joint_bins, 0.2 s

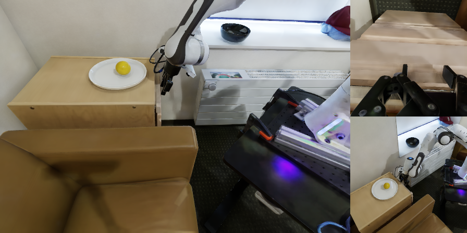R joints 0 59 13 -103 19 175 -67, 641 151 116, 20 25 -95, -79 62 -1, 60. Camera 107 619 654, 47 -51 -72, -69 -72 6

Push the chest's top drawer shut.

130 129 127 131 128 126 130 184
